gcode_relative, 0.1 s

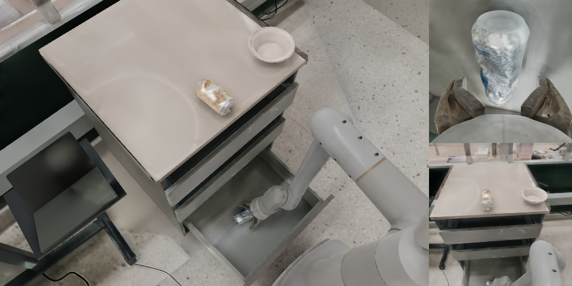R 418 39 100, 29 41 -87, -96 12 -26, 101. Camera 209 391 1598, 35 -29 -89, -64 -77 0

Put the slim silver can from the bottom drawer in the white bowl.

G91 G1 X0.0 Y0.0 Z0.0 A0.1 B0.1 C0.3 S59.3
